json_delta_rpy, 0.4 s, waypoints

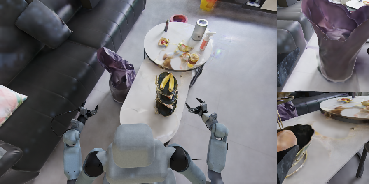R 416 -435 132, 90 37 -25, 38 -93 -1, 100. L 439 326 143, 93 -30 -23, -32 -95 -2, 99. Camera -83 -26 1213, 48 -1 -87, -5 -100 -2

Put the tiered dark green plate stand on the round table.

{"right": {"position": {"x": -49.7, "y": 75.5, "z": 5.0}, "rotation": {"roll": -0.4, "pitch": -8.4, "yaw": -2.6}, "grip": 0.74}, "left": {"position": {"x": 69.9, "y": -120.1, "z": 21.8}, "rotation": {"roll": -0.6, "pitch": -6.3, "yaw": -23.7}, "grip": 0.74}}
